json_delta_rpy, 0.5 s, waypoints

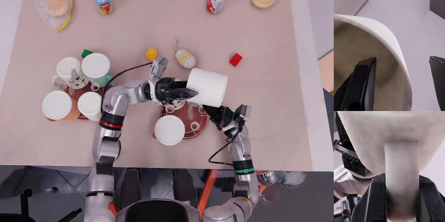R 327 -137 239, 44 68 59, 90 -37 -24, 18. L 330 -93 327, -11 -92 37, -67 35 65, 39. Camera 137 -5 853, 26 -3 -97, -2 -100 2

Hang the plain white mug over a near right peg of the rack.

{"right": {"position": {"x": -5.0, "y": -15.3, "z": 5.0}, "rotation": {"roll": 0.4, "pitch": -0.4, "yaw": -0.2}, "grip": 0.00}, "left": {"position": {"x": 4.0, "y": 20.7, "z": -7.9}, "rotation": {"roll": 0.3, "pitch": 0.2, "yaw": -0.1}, "grip": 0.48}}
